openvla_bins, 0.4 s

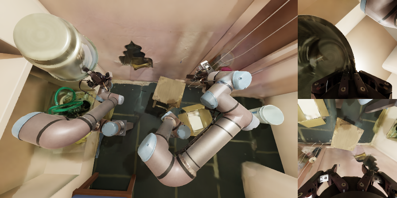R 320 -165 650, -21 -29 93, -97 -2 -22, 88. L -348 -166 481, 5 -14 -99, 70 71 -6, 7. Camera 1146, -1 -25 -97

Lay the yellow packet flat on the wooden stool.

118 118 133 132 105 126 255 128 128 128 128 128 128 0
